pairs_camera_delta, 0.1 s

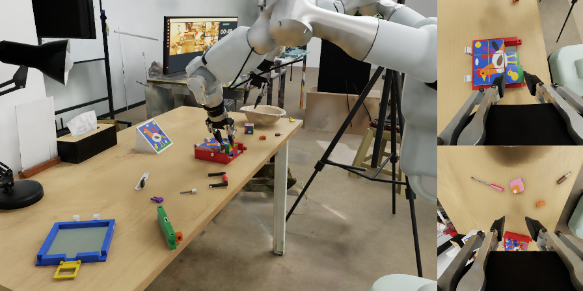R 126 -165 1491, -30 88 36, 85 42 -31, 47. L 26 -8 1268, 23 68 70, 89 15 -43, 38. Camera 484, 0 -94 -33

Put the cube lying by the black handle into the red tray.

R: position x=+0 y=+0 z=+0 rotation rx=+0.0 ry=+0.0 rz=-0.1 grip=+1 | L: position x=+0 y=+2 z=+2 rotation rx=+0.2 ry=+0.1 rz=+0.2 grip=-10
